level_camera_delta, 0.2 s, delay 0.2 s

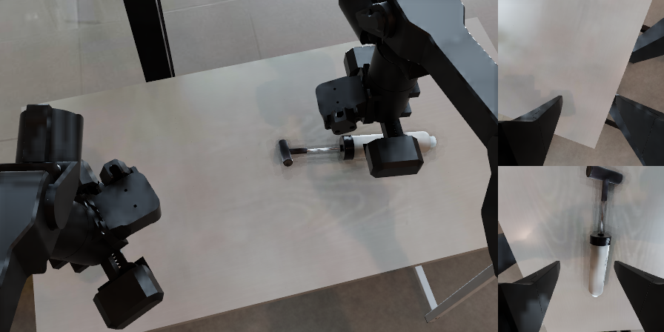R 170 668 388, 1 100 -3, -10 3 99, 68. L -148 631 213, 21 96 19, 55 5 -84, 66. Camera 759, 0 89 46, 100 0 0

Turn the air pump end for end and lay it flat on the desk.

R497493494500500500502 L500500500500500500501
